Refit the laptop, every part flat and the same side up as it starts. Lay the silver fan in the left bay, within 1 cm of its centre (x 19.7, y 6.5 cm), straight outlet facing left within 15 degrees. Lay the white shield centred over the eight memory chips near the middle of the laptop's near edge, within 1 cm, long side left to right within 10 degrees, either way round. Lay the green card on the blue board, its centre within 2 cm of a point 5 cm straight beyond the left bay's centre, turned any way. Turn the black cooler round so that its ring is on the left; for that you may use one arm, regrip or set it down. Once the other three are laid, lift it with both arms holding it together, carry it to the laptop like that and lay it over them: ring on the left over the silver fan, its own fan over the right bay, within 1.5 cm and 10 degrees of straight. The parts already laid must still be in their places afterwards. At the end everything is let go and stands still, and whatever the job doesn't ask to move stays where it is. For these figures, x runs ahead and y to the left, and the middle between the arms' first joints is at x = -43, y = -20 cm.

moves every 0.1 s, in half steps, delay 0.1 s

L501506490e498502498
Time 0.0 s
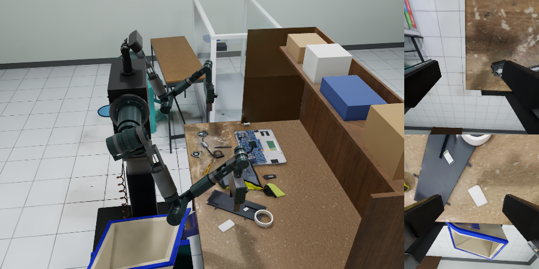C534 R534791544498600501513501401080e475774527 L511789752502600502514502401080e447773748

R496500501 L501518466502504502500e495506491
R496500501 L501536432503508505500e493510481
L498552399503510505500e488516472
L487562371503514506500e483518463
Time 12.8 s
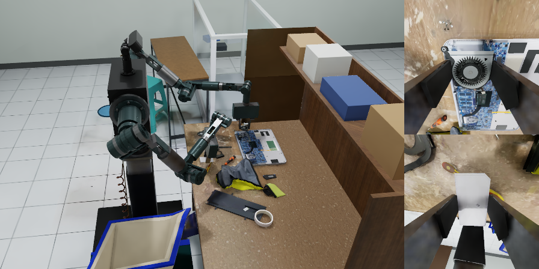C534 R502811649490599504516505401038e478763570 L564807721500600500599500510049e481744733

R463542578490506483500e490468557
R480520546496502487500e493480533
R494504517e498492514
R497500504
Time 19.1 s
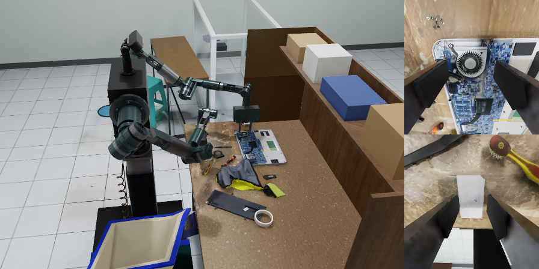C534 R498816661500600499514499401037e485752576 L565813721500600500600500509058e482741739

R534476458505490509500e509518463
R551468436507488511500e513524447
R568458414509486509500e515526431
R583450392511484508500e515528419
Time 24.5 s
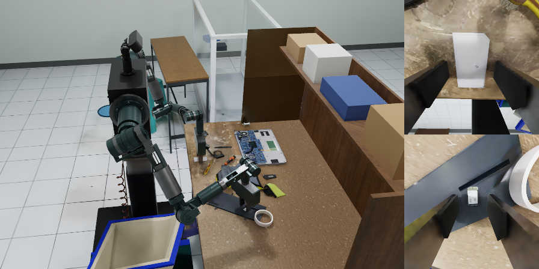C534 R551815562509599505558499419037e480765507 L497820662499600499515499401058e451775728

hold
R500502500
R500506500 L500502500
R500506498 Le482510483
R500506500 L502502500e479512479
R500506500 L499504496
R500506500
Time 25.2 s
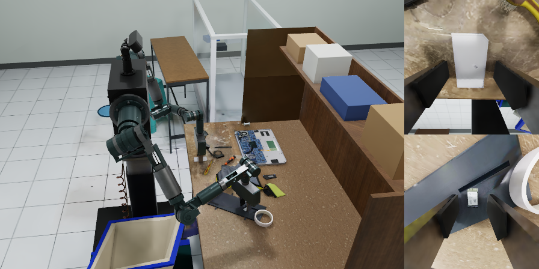C534 R551816562509599506558499419037e480765507 L497820661499600499515499401058e449776726

R498506500 L502502502
R498506498 L502502502e484508484
R500504500 L502502502e480510481
R500504500 L500504498
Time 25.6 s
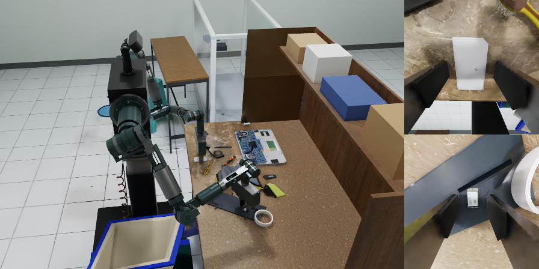C534 R551817562509599506558499419037e480765507 L498820661500600498515499401058e448777724

R500504498 L504502503
R500504500 L502502502
R500506500 L502502502
R500506500 L502502502
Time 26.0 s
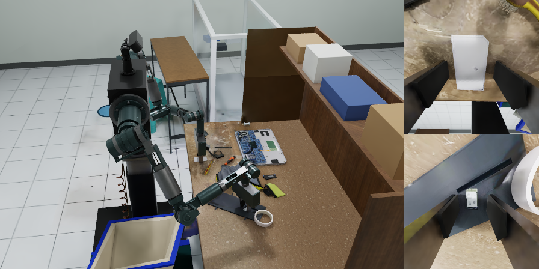C534 R551817562509599506558499419037e479765507 L498821661499600499515499401058e447777724

R500504500 Le484508486
R500504500 Le484508484
hold
hold
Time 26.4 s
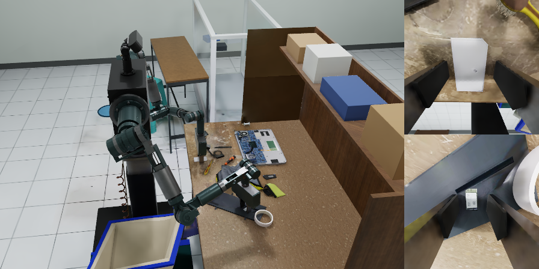C534 R551818562509599506558499419037e479765507 L498821661500600498515499401058e446778722

hold
hold
hold
hold
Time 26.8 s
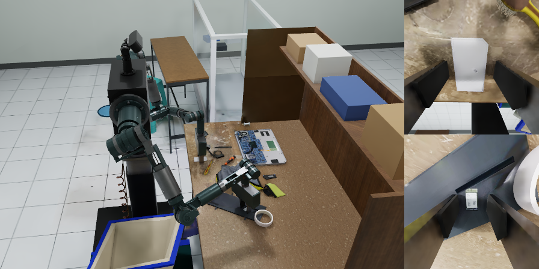C534 R551818562509599506558499419037e479765507 L498821661500600499515499401058e445778722

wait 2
R500504500 L500504500
R500508500 L500508500
R500506500500498500495 L500506500500498500495
R500502500500498500495 L500500500500500500495
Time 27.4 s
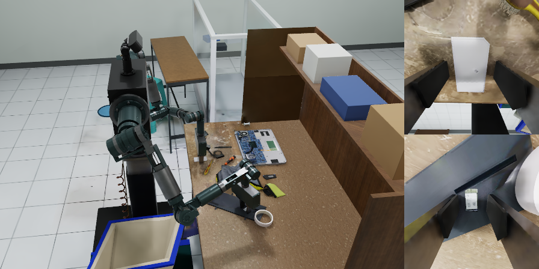C534 R551819562509599506558499419036e479766507 L498821662500600499515499401057e445778722

R500500500500500500493 L498500500500500500493
R500500500500500500493 L500502500500500500493
R500500500500500500493 L500500500500500500493
R500500500500500500493 L500500498500500498493
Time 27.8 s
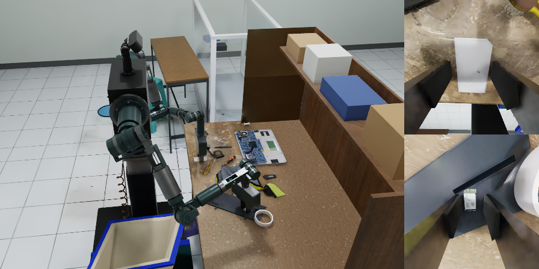C534 R551819561510599506559499419027e479766507 L498821662500600500516500401049e445778722

R500500500500500500493 L500502498500502500493
R500500500500500500493 L500500500500500500493
R500500500500500500493 L502498500500500500493
R500500500500500500493 L500500498500500500493
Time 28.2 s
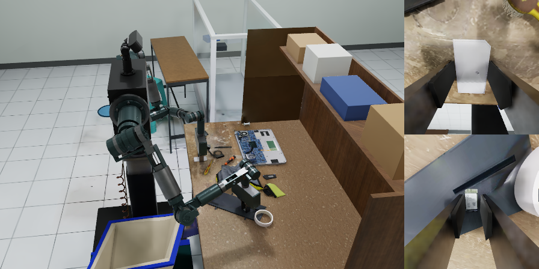C534 R551819562510599506559499419018e479766507 L498821662500600500516500401040e445778722

R500500500500500500493 L500500498500500498493
R500500500500500500494 L500502500500500500493
R500500500500500500495 L500502500500500500495
R500500500500500500495 L500500500500500500507
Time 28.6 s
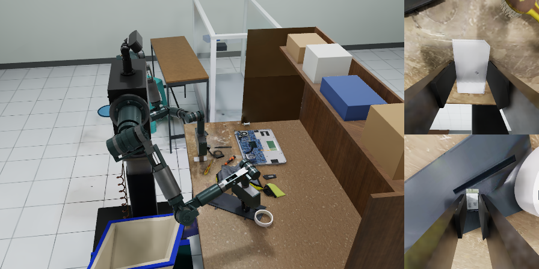C534 R551819562510599506559499419015e479766507 L499821662500600500515500401038e445778722

R500490500500500500507 L500490500
R498482500 L500480498
R500474500 L500476498
R502472500 L500472500
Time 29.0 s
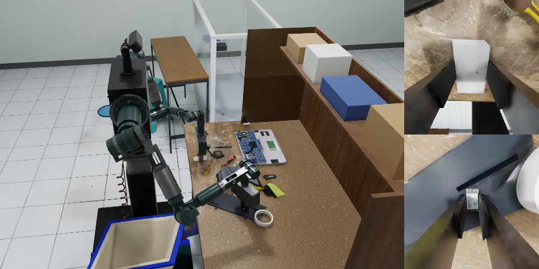C534 R550818562509599506559500420015e479765507 L498820662499600499515500401038e445778721

R504472501 L500472500
R502472500 L502474498
R502472500 L502472498
R502472500 L502472500
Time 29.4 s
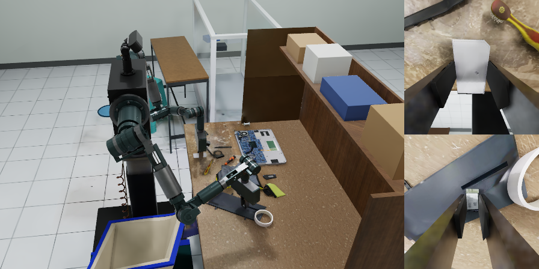C534 R550812562508599506560500420015e481764507 L498814662499600500515500401038e447777720

R502480500 L500482500
R502480500 L500482500
R500474498 L500474500
R502472498 L502472498
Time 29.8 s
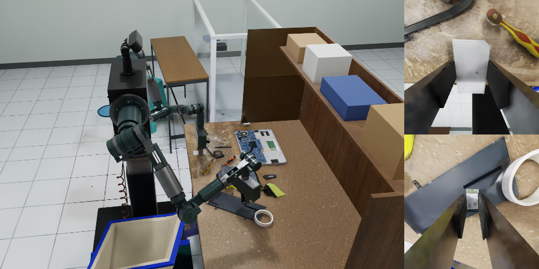C534 R550807562508599506560500420015e483763507 L498809662499600500515500401038e449776719

R502482500 L502482498
R502482500 L500482500e513492508
R500474500 L500476500e517490508
R502478500 L504478501
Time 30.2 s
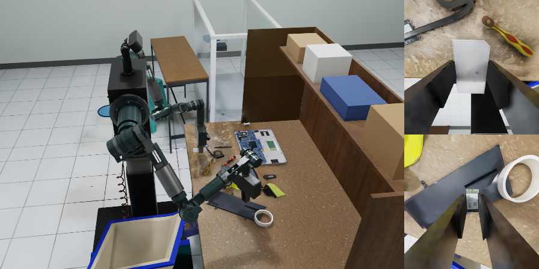C534 R550802562508599506560500420015e484761507 L498803661499600499515499401038e451774718

R502490500 L502490500
hold
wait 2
L506502501500496500500e502498502
L526510504502486498500e512492504
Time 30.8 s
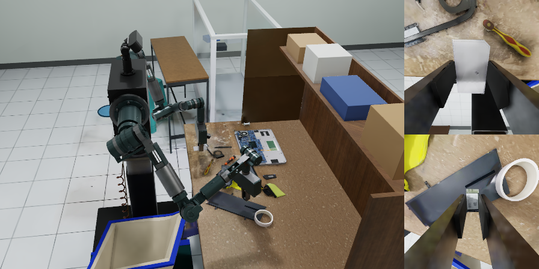C534 R550801562509599506560499420015e485761507 L498802662499600499516499401038e453772719

L551518509504472499500e525482505
L575522514504460499500e540472505
L594524521506450499500e548464506
L607526531506440499500e555456508
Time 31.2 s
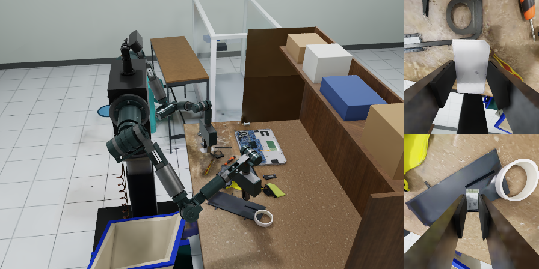C534 R550801562509599506560499420015e485761507 L511807664500600502539502408038e459769720

L614522540505434497500e557450510
L620520551503428496500e557442510
L617516558502426498500e555440508
L609508557498428498500e554436507
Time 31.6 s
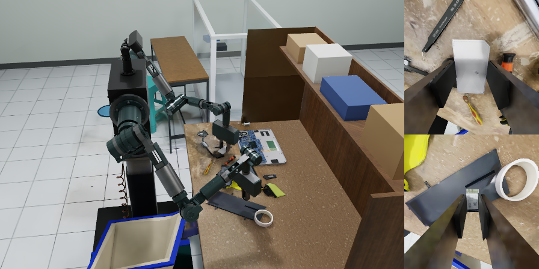C534 R550801562509599506560499420015e485761507 L535812673500600505580503440038e470758721

L599502558497430495500e547438508
L587498558498434498500e540440505
L574496552496440497500e536444503
L557492542496450497500e526454504
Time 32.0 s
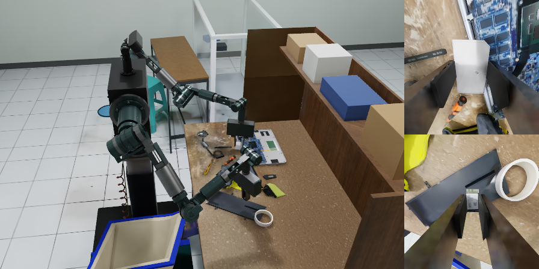C534 R550801562509599506560499420015e485761507 L555813685500600502599500489038e480745722

L540494534498464500500e520464503
L522496519498480500500e510480501
L507496505498492500500e502496502
hold
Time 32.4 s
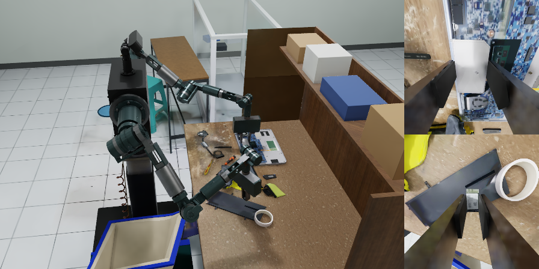C534 R550801562509599506560499420015e485761507 L563812691501600500599499512038e484738723

hold
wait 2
R497502520502500502500e505500511
R490508573505502505500e515502538
R475514642511500510500e528500573
